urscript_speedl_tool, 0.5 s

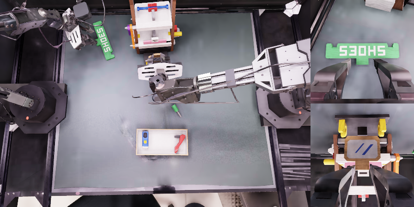R 8 701 325, -8 65 76, -100 -1 -9, 23. L -251 746 434, 49 85 19, 37 0 -93, 42. Camera 802, 0 98 21, 100 0 0

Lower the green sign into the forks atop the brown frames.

speedl(in_tool([0.022, 0.001, 0.018, 0.00, 0.00, 0.00]), a=5) # right
rq_move(255) # right
speedl(in_tool([0.000, 0.000, 0.000, 0.00, 0.00, 0.00]), a=5) # left
rq_move(54) # left
